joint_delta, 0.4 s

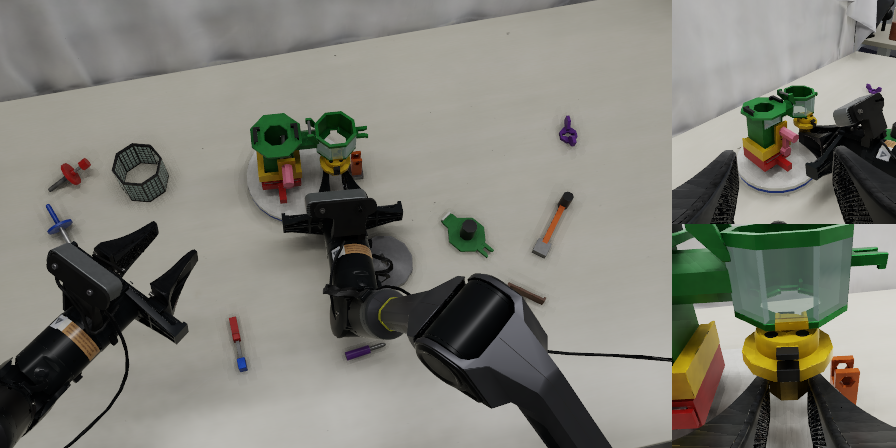R joints 38 140 -70 48 -61 -17, 492 -56 55, 98 0 -18, 0 -100 -3, 19. L joints 1 88 -27 54 -58 -27, 343 153 212, 72 -67 -18, -68 -73 1, 52. Camera -6 9 986, 42 -5 -91, -13 -99 0

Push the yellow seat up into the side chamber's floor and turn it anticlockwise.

R476522449492524465481 L500500500502500500500
